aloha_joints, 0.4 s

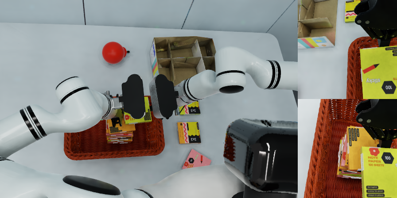R joints 69 101 -140 -91 58 67 -11, 296 50 166, 13 32 -94, 98 8 16, 0. L joints -23 -78 124 120 130 68 -153, 288 148 164, 26 -29 -92, -97 -7 -25, 0. Camera 3 205 928, 39 -17 -91, -9 -98 15
[-0.399, -1.365, 2.168, 2.094, 2.268, 1.181, -2.667, 0.00, 1.205, 1.760, -2.451, -1.587, 1.014, 1.164, -0.187, 0.00]

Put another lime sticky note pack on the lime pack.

[-0.665, -1.708, 2.196, 1.817, 2.391, 1.264, -2.696, 0.00, 0.967, 1.547, -2.455, -1.626, 1.087, 1.017, -0.412, 0.00]
